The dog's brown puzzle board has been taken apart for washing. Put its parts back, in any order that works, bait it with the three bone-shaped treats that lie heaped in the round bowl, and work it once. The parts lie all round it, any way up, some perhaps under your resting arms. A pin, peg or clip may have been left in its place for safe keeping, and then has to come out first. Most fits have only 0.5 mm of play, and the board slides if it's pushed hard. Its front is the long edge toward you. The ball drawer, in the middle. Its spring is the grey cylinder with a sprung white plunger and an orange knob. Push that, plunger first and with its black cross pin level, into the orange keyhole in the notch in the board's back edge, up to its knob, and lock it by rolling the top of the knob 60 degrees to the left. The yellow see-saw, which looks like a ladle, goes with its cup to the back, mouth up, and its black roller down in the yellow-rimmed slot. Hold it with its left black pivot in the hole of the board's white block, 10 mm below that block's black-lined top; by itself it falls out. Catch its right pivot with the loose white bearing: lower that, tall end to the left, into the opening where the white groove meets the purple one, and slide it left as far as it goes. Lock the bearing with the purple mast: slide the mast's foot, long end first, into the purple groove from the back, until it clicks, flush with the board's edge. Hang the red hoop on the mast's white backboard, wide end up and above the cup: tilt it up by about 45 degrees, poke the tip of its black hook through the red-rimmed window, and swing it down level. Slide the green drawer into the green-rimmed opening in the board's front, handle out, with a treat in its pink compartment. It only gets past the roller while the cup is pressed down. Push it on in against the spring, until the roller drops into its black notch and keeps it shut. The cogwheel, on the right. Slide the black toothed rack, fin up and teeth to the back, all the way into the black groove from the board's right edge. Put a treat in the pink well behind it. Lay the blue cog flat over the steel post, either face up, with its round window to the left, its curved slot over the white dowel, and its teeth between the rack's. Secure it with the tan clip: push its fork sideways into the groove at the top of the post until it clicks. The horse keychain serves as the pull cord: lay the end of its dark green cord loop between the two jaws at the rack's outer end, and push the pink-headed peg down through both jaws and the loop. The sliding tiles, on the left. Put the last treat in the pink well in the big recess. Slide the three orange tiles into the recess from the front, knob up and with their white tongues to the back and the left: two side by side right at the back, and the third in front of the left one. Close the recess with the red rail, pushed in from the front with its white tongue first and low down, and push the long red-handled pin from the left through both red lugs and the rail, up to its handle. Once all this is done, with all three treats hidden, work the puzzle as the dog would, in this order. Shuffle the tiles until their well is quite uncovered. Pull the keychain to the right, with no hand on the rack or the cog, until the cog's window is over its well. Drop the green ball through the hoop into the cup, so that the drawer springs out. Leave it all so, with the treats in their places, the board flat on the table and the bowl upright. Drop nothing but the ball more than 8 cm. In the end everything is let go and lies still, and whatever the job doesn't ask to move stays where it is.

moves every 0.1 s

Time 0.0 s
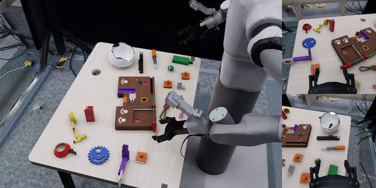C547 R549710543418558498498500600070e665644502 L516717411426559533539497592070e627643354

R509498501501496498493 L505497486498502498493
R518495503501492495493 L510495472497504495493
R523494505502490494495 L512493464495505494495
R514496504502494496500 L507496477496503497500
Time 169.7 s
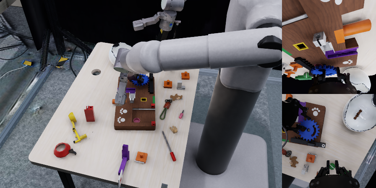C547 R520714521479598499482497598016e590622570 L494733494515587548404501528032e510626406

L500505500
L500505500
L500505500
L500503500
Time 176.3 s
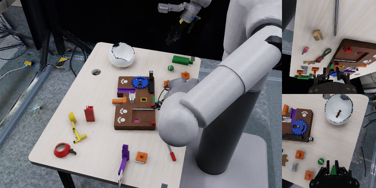C547 R534712539450587494490501599016e621604573 L523727447487586549403499476029e522626350

L518506480500494499500
L519507476500492500500
L524511470499492498500
L518507481500495498500
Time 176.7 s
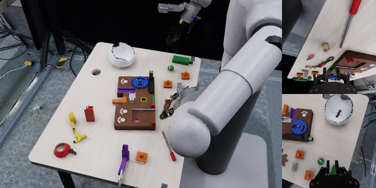C547 R534712539450587494490501599016e621604573 L531730437483587547406500465029e528627343

L514506484500495499500
L512506485500495500500
L513507485499496499500
L511505488500497500500
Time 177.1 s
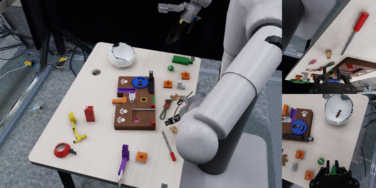C547 R534712539450587494490501599016e621604573 L534732432479587546409500459029e532627340

L509503491500497500500
L508504492
L506503495
L505502495500499500500
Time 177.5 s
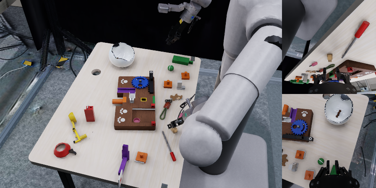C547 R534712539450587494490501599016e621604573 L537733429478587545410500457029e534628339

L505502495e507502495
L505502495500498500500
L504502496
L504501497
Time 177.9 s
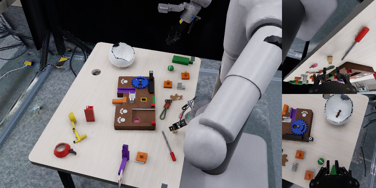C547 R534712539450587494490501599016e621604573 L538733427477587544411499455029e535628338

L502501499
L502501499
hold
hold
L499509503
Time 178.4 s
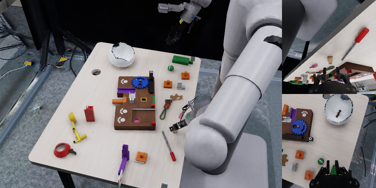C547 R534712539450587494490501599016e621604573 L538734427477587544411499455029e535629338

L498515506
L497516507
L498513506
L499508504
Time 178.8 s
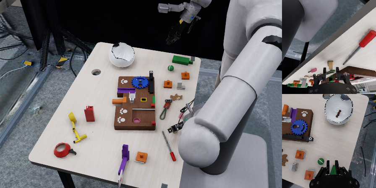C547 R534712539450587494490501599016e621604573 L537739429477587544411499455029e533632341

L499506503
L498507503
L499507503
L500506503
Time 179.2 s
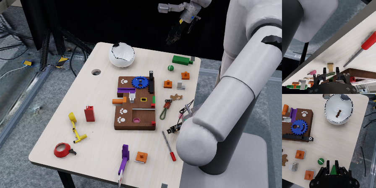C547 R534712539450587494490501599016e621604573 L536742430477587544411499455029e533634343

L500505503
L499506503
L499506503
L500504502500501499472
